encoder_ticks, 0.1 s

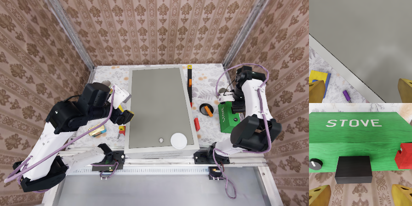R joints -19 88 84 -80 17 -102, 257 -437 184, 0 -31 -95, 99 -11 3, 66. L joints -46 57 87 -77 1 3, 166 150 328, 48 -47 -74, -71 -70 -2, 78. Camera -108 3 845, 50 3 -87, 0 -100 -3
1835,3052,2999,1142,2242,890,66,1528,2700,3038,1173,2063,2084,78

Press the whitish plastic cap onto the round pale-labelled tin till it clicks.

1843,3053,3009,1116,2247,911,66,1383,2748,3043,1169,1970,1983,93
